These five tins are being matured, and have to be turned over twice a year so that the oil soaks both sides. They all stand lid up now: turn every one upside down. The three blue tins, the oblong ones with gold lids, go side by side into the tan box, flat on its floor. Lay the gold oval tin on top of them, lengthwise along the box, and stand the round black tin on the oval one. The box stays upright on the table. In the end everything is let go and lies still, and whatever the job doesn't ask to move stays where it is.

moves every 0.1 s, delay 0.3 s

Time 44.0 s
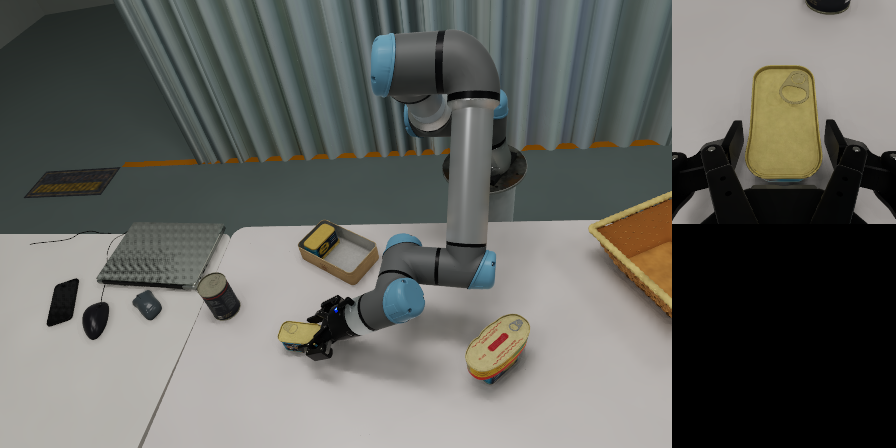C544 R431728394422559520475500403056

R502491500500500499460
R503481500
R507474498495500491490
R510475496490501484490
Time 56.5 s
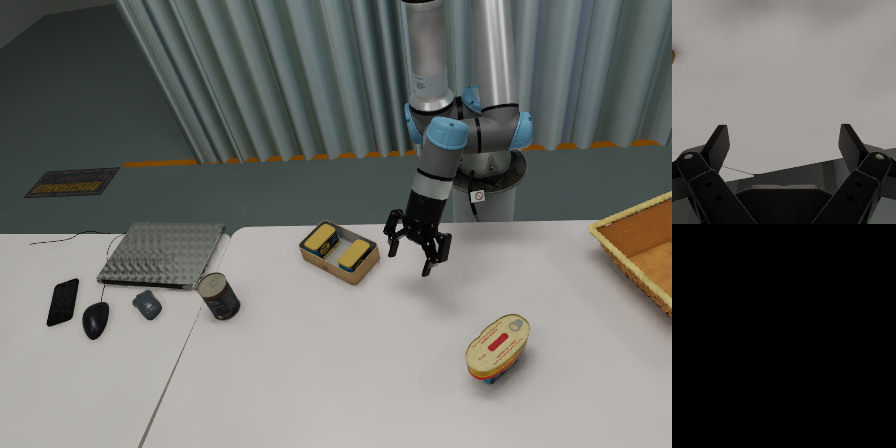C544 R497703407462584461431501572089

R552495446504505497500
R551496447504505497500
R544500454504505497500
R537503460504504496500
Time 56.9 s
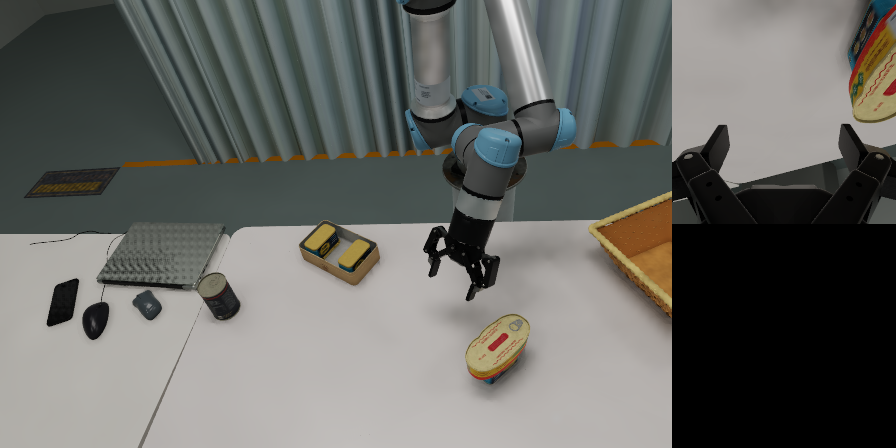C544 R517700387464588468435501576089

R524508474503503497500
R516510482502502498500
R507507493
R504503496
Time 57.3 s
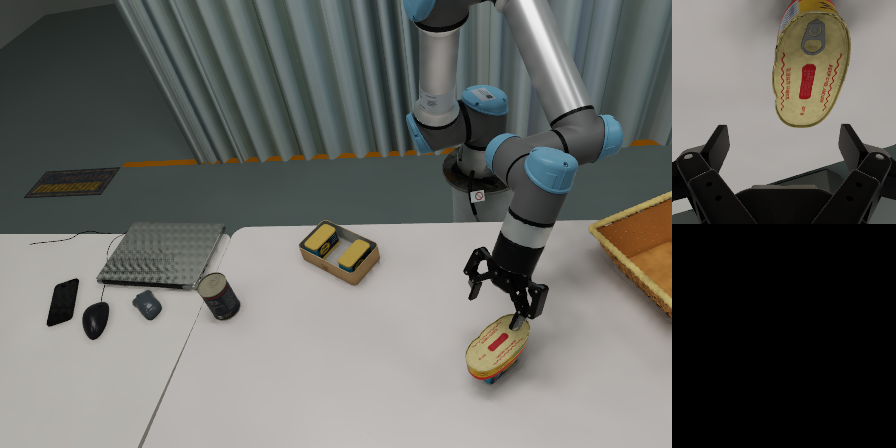C544 R531701372466590474439500579089

hold
hold
R499512499
R497524497
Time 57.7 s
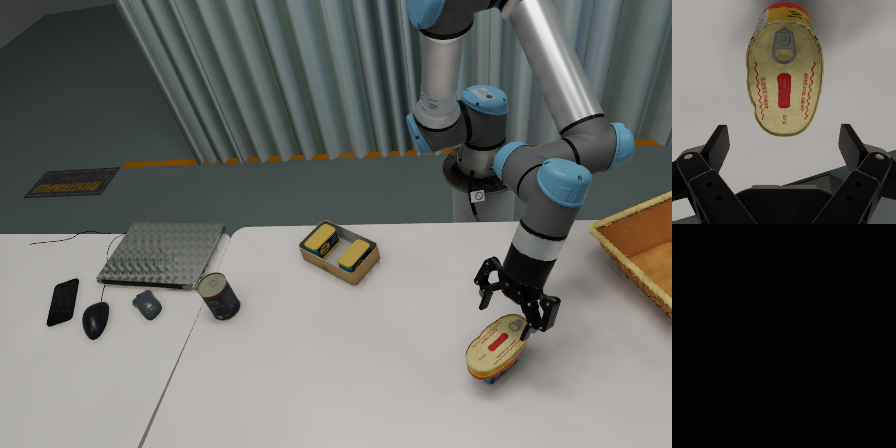C544 R532703371466591475440500580089

R495534497
R495534497
R496527498
R497520498
R498510499500500500460
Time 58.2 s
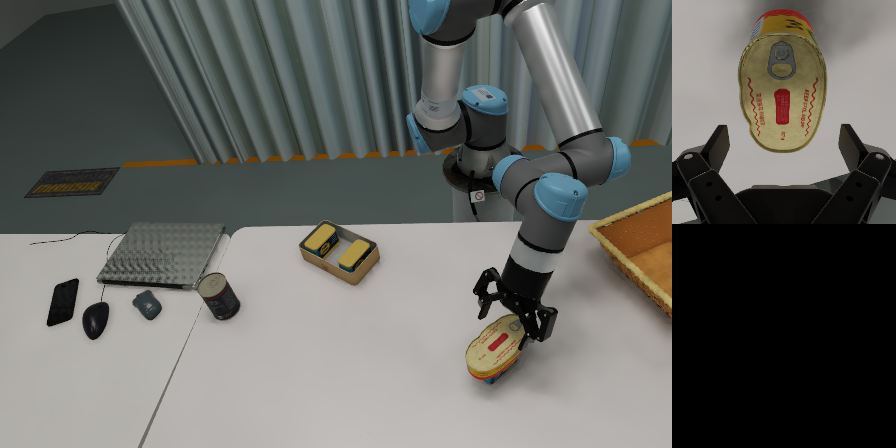C544 R531712370466591475440500580089

R499505500500500500460
R499501501500500500460
R499501501500500500460
R499501501500500500460
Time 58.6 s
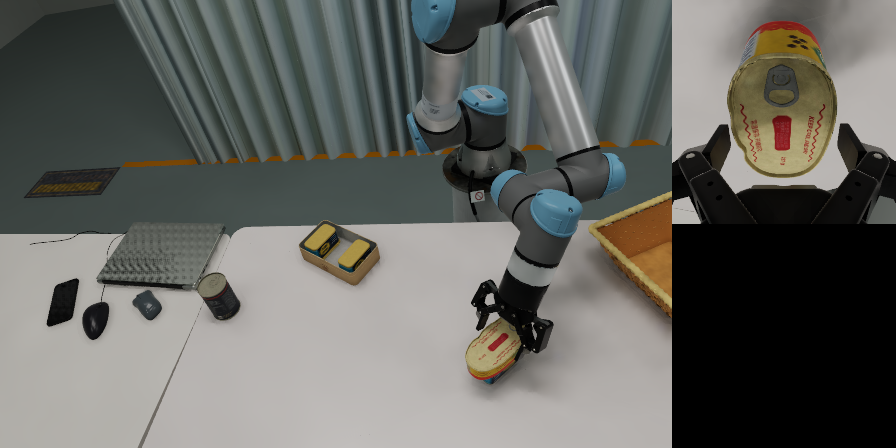C544 R530717369467591475440500580073

R500501501500500500460
hold
R495493503
R490486504
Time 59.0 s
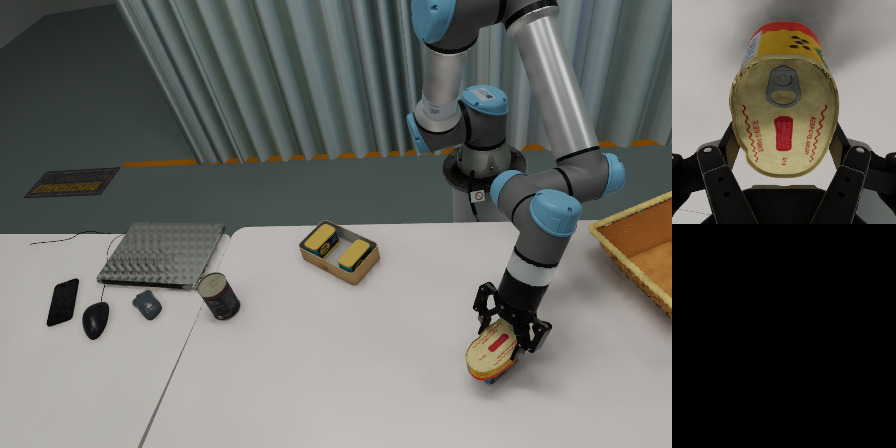C544 R530717369467591474440500580073

R474478510500499500490
R462476513500497500490
R446477520500495500490
R439479522500494500490
R433482524500494500490
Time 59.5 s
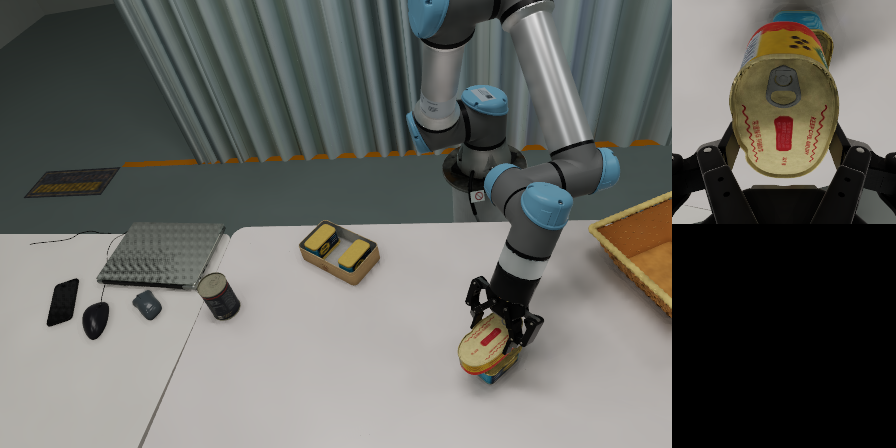C544 R523712372467591474439500579073

R433484524500495500490
R433486524499495500490
R433487525499495500490
R432488525499495500490
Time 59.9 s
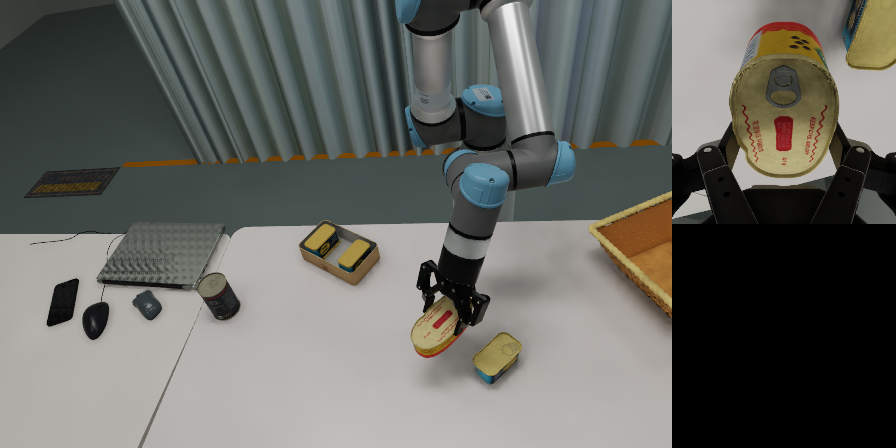C544 R500705380469591473433499574073

R432489525500496500490
R432489524500496500490
R432491524500496500490
R432493524500495500490
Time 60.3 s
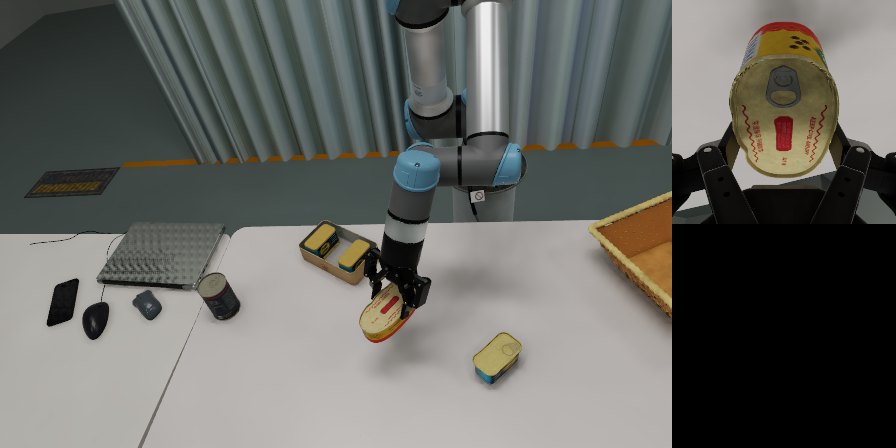C544 R475701389471591470429500570073

R432493524500496500490
R432493524500496500490
R432494525500496500490
R431495525500495500490
